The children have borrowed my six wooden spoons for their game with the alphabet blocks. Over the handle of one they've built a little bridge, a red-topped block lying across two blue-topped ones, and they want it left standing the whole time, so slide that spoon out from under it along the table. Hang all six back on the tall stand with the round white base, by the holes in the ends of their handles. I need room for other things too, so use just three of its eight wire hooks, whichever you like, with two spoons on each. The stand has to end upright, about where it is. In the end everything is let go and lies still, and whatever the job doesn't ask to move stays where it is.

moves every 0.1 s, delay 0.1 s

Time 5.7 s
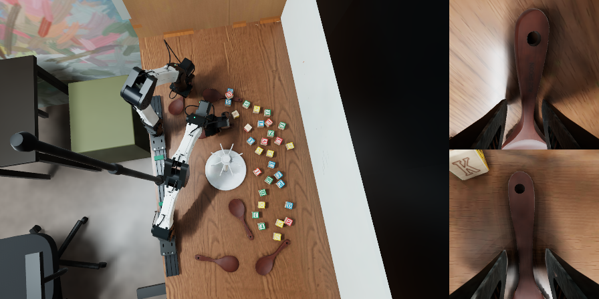C579 R491816337549587511517503402015 L445816382497600503591504459016

R500500500500500501485 L501500500500500500485
R499500498500500501487 L501500500500500500487
R499499499500500501487 L500500500500500500487
R499500499500500501487 L500500500500500500487
R499499499
hold
R500477501502500500490 L503482505502500499490
R502455503504500499490 L506465509503500498490
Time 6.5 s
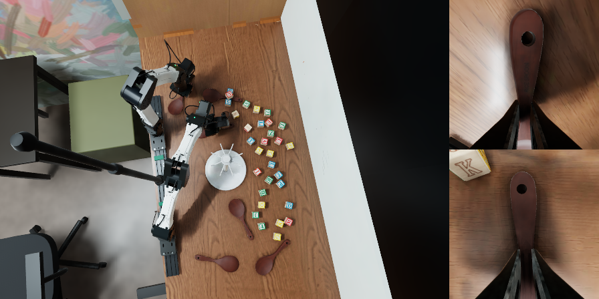C579 R491816337549587511517503402014 L445815381496600502591505459014

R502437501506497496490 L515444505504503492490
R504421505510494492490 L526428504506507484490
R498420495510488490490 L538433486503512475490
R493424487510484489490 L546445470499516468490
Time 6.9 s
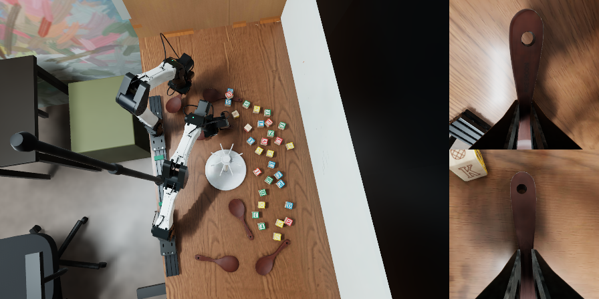C579 R490806333549586513522502403014 L447799379502600503589500455014

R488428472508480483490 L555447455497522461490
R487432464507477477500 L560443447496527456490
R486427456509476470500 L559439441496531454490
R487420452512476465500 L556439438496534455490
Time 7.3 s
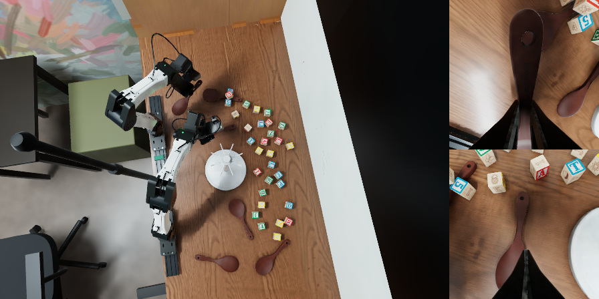C579 R486788324558573537545509411000 L463782366539592498571469436014

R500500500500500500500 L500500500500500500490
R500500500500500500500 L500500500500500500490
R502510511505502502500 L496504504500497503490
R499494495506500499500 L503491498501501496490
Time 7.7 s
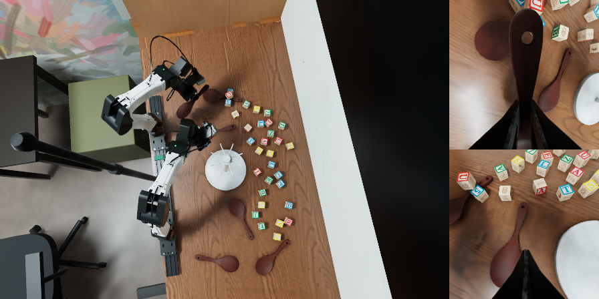C579 R484790319560569540552505415000 L466780362545589494563464431014

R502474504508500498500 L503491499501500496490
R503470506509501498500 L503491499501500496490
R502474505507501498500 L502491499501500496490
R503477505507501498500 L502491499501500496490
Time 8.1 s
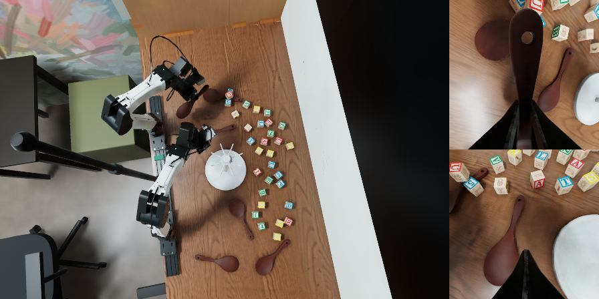C579 R484788319560568542552506415000 L466780362545589495563464431014

R503479505506500498500 L503492499501500496490
R502484504505500499500 L503495499500500497490
R502492503 L502496499
R502496503 L502498500
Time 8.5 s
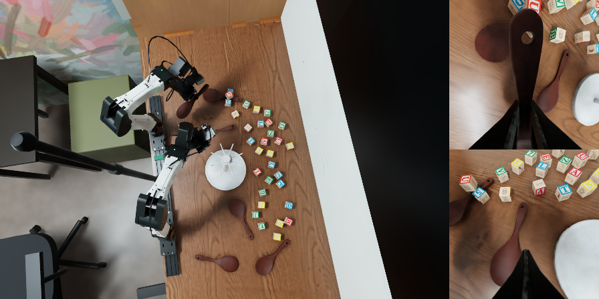C579 R485783320561565545552510415000 L467779362547588495562464430014

R501497503 L501498500
R501497503
R500498502
hold
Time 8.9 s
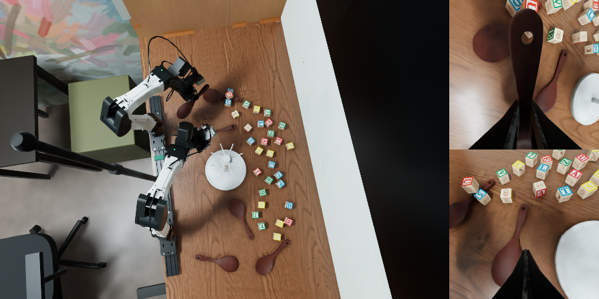C579 R485783320561565545552510415000 L467778361548588495561463430014

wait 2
R504501508499501503540
R507501515499502505540
R513508527498504511523
R518525530495506517500
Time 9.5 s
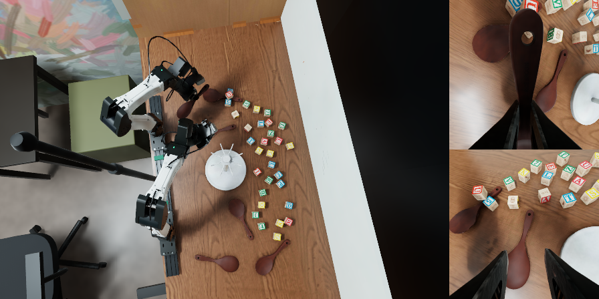C579 R486777327558567546551514415039 L467778361548588495561463430014

R523537531494509522500
R524540530495511525500
R521540524497512526500
R519541519499513526500
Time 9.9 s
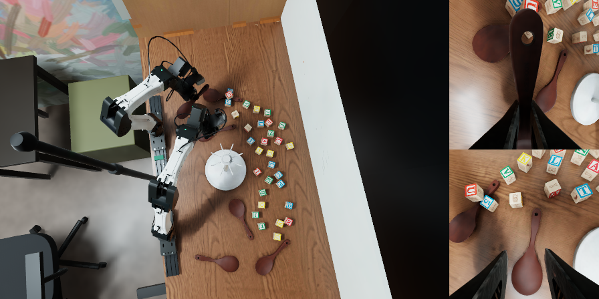C579 R493783336545582535539518410039 L467778361548588495561463430014

R513541510499512522500
R509539505498511519500
R503533500497508514500
R501528501498505509500
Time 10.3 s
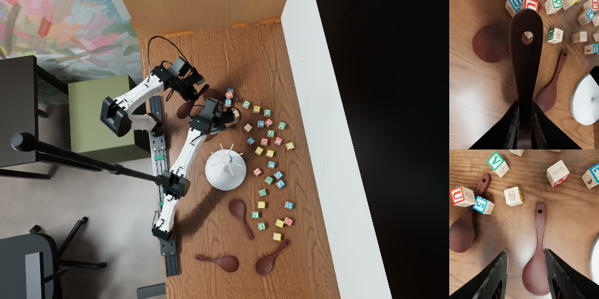C579 R495788338535588532528523407039 L467778361548588495561463430014

R500524498498504506500
R501524496496503504500
R502524495496503504500
R502524495496502503500
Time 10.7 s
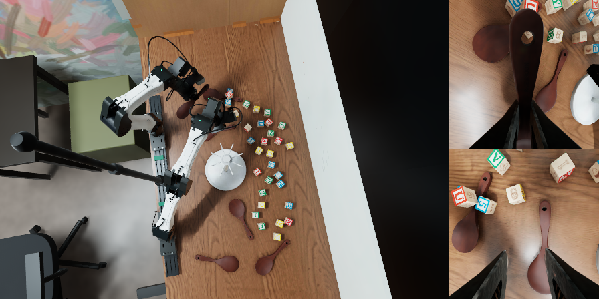C579 R495788339533588533526525407039 L467778361548588495561463430014

R502522495496502503500
R501518495496501502500
R500514496497501501500
R499508497
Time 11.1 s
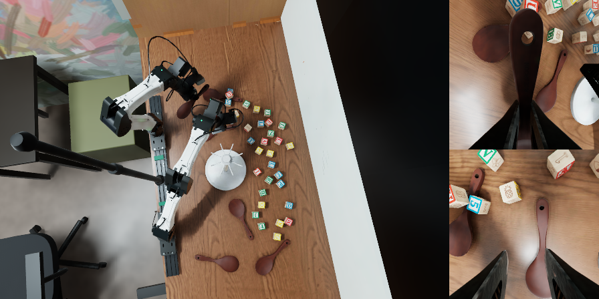C579 R495793338531590530524523406039 L467778361548588495561463430014

R500503498
hold
hold
R500497500
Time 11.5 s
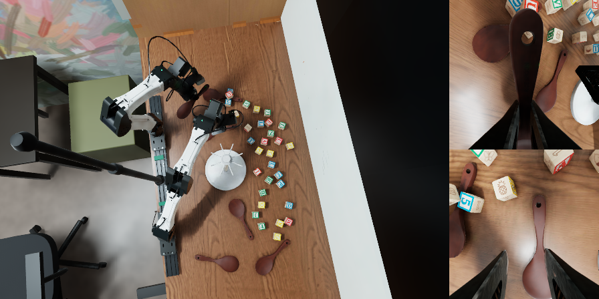C579 R495795338531591529524522405039 L467778361548588495561463430014

R500496500
R500496500
R501495500
R500495500
